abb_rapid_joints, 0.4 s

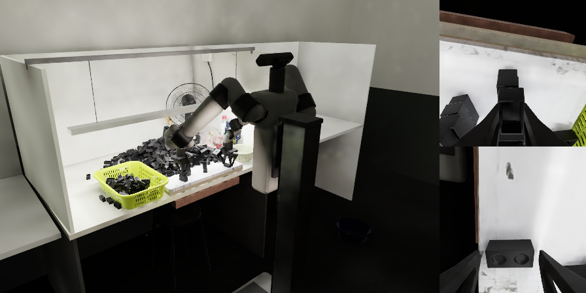R joints -52 34 -78 -82 -7 33 -53, 447 -158 19, 1 -2 -100, 99 13 0, 57. L joints -32 34 -38 -84 -56 -52 -75, 456 144 53, 0 1 -100, -17 98 1, 21. Camera -848 990 753, 72 -60 -34, -64 -77 0
T_ROB_R: MoveAbsJ [-52.4,33.8,-77.8,-81.9,-7.5,32.9,-52.5], vmax, fine, tool0;
T_ROB_R: g_MoveTo 56.9;
T_ROB_L: MoveAbsJ [-32.4,33.6,-38.1,-84.4,-56.1,-52.3,-75.2], vmax, fine, tool0;
T_ROB_L: g_MoveTo 20.6;

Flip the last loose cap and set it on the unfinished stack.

T_ROB_R: MoveAbsJ [-51.7,33.6,-77.3,-81.0,-7.7,31.3,-52.3], vmax, fine, tool0;
T_ROB_R: g_MoveTo 58.3;
T_ROB_L: MoveAbsJ [-32.3,33.4,-38.1,-84.3,-56.4,-52.3,-75.1], vmax, fine, tool0;
T_ROB_L: g_MoveTo 15.4;
